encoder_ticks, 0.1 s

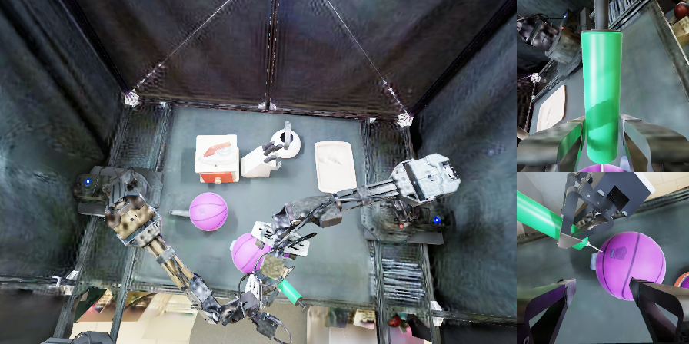R joints 18 10 -4 14 70 -58, -186 -48 210, -29 15 -94, 29 95 6, 56. L joints -42 40 -21 67 65 -44, -263 -78 155, 41 -78 -47, -68 7 -73, 24. Camera -296 0 1042, 39 1 -92, 8 -100 2
2247,2159,2001,2207,2841,1384,56,1567,2499,1809,2808,2787,1551,24

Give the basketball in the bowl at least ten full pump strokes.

2292,2091,2065,2214,2805,1307,56,1567,2499,1809,2808,2787,1551,0
